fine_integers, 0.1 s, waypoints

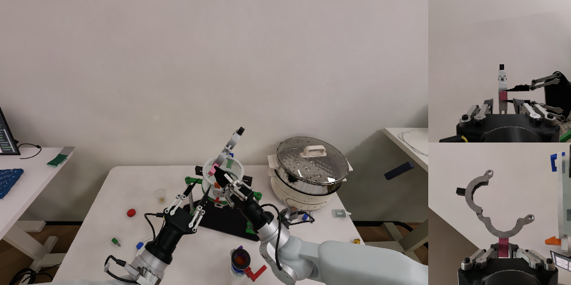R 476 -3 413, 58 68 45, 24 39 -89, 18. L 431 31 406, 82 -50 28, -35 -82 -46, 35. Camera 100 -9 833, 76 2 -65, 2 -100 -1
47642,-341,41334,-10359,4248,-5765,1788,43144,3069,40629,16149,-9303,24718,3491

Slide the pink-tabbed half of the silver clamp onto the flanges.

47588,-184,41447,-10442,4164,-5779,0,45418,1732,41164,16147,-9446,24704,3494
